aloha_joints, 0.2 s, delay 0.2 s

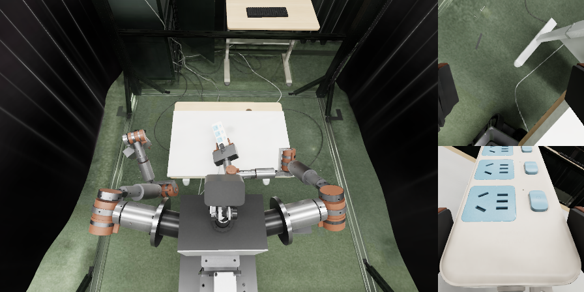R joints -47 91 9 -85 -30 87 63, 501 -37 99, 95 10 -30, 21 -89 39, 71. L joints -113 -107 73 -120 24 121 -26, 449 449 94, 25 0 -97, 64 -75 16, 72. Camera -187 30 1360, 47 -3 -88, -2 -100 2
[-1.975, -1.875, 1.279, -2.090, 0.419, 2.104, -0.456, 1.00, -0.815, 1.585, 0.162, -1.489, -0.529, 1.525, 1.103, 0.98]

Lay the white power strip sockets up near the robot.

[-1.979, -1.869, 1.275, -2.088, 0.416, 2.109, -0.455, 0.99, -0.950, 1.556, 0.351, -1.564, -0.466, 1.553, 1.333, 0.70]
